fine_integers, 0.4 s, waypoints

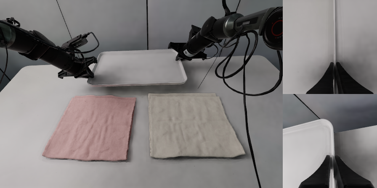R 589 -180 49, 55 28 -78, -4 -93 -36, 9. L 482 197 57, 44 -34 -83, 2 -92 38, 4. Camera -1 -26 432, 70 3 -72, 0 -100 -5
58874,-18010,4946,-26747,2056,-7953,864,48201,19694,5692,26870,1458,6214,412

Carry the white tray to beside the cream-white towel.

59647,-18068,7638,-26474,1939,-8652,0,49058,19690,7757,26709,1301,6913,0
